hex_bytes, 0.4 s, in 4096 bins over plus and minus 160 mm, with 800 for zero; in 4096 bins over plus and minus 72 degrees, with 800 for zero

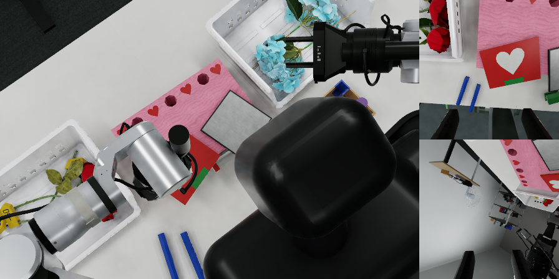R 169 1011 380, -94 32 10, 4 40 -91, 43. L -96 1086 126, -3 100 -2, 75 4 65, 74. Camera 1354, 0 98 19, 100 0 0

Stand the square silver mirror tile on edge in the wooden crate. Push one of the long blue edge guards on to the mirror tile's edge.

A548977C6957757BF18A78008008008008008002F7
